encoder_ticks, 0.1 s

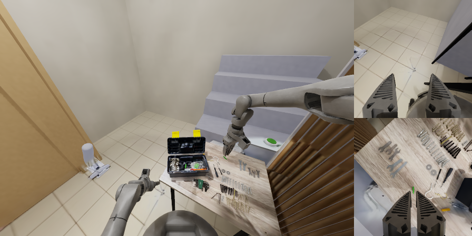R joints 51 -45 -127 -76 -73 64 1, 515 -326 46, 0 0 -100, -40 92 0, 17. L joints 67 0 0 -102 0 55 -1, 438 224 -193, 50 -1 -87, -1 -100 1, 119. Base. Camera 46 23 653, 84 0 -54, 0 -100 0
2627,1535,598,1189,1220,2774,2055,17,2811,2047,2049,886,2050,2673,2039,119,0,0,2048

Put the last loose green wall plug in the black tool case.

2626,1535,597,1188,1217,2769,2051,18,2811,2047,2049,886,2050,2673,2039,120,0,0,2048
